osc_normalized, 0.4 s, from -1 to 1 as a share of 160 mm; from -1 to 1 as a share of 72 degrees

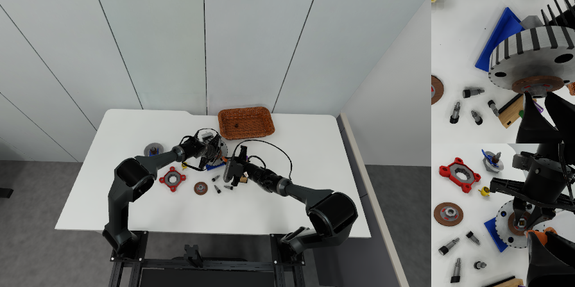R 310 -69 186, 59 61 -52, 76 -21 61, 15. L 377 -19 122, 35 -35 -87, 74 -46 49, 22. Camera -117 -13 1014, 52 -1 -85, 2 -100 2

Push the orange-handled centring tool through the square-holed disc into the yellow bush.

[0.079, 0.021, -0.088, -0.002, 0.002, -0.008, 1.00, 0.000, 0.000, 0.000, 0.000, 0.000, 0.000, 1.00]
